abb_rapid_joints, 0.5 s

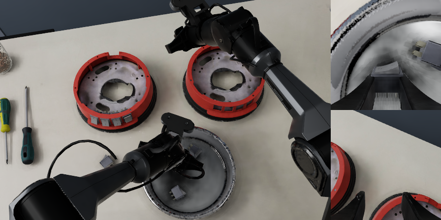R joints 25 115 -103 -1 45 -3, 517 -95 211, 58 31 -75, 46 -89 -1, 40. L joints -49 121 -74 10 34 -34, 271 -31 22, 26 -14 -95, -48 -88 0, 26. Camera 14 -12 852, 43 -1 -90, -12 -99 -4
T_ROB_R: MoveAbsJ [25.0,115.0,-102.6,-1.4,45.0,-3.5], vmax, fine, tool0;
T_ROB_R: g_MoveTo 39.8;
T_ROB_L: MoveAbsJ [-48.8,120.7,-73.8,9.7,34.1,-33.7], vmax, fine, tool0;
T_ROB_L: g_MoveTo 25.6;

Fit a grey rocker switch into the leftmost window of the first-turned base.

T_ROB_R: MoveAbsJ [25.2,113.6,-100.5,-0.1,44.6,-4.7], vmax, fine, tool0;
T_ROB_R: g_MoveTo 40.7;
T_ROB_L: MoveAbsJ [-50.5,113.4,-73.3,14.2,39.8,-29.9], vmax, fine, tool0;
T_ROB_L: g_MoveTo 0.0;
